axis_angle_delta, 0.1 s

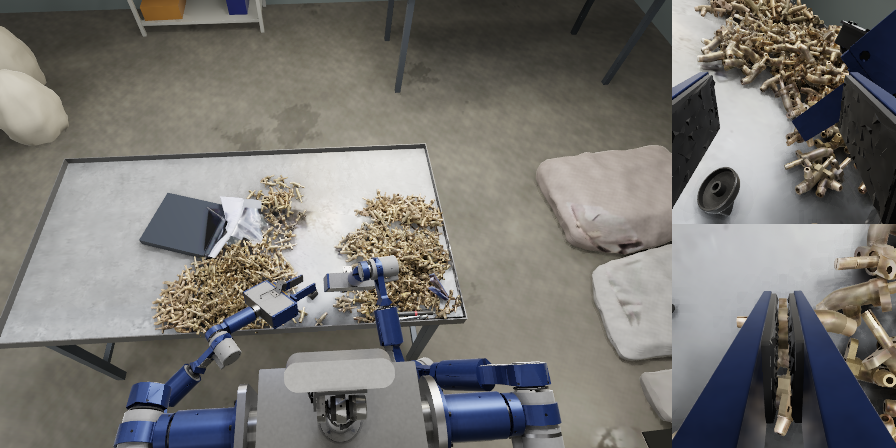R 445 -40 53, 27 14 -95, 6 -99 -13, 4. L 428 78 141, 56 -77 -30, -67 -63 38, 52. Camera -92 12 1286, 54 -3 -84, -6 -100 0

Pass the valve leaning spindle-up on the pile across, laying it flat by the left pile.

right position: 0.3 0.0 2.2; rotation: 0.78 0.24 -0.58 5.0; gripper: 0.0
left position: -0.2 -0.4 -0.1; rotation: -0.28 0.93 -0.23 0.3; gripper: 5.1
